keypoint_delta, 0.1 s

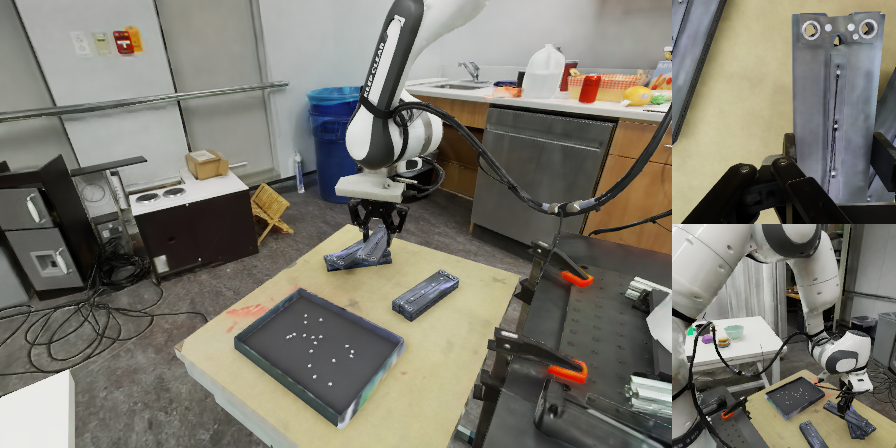R 80 421 706, 0 100 0, -91 0 41, 53. Camera 398, -2 47 88, 100 4 0

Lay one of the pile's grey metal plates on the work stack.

R521487478467499532534500469
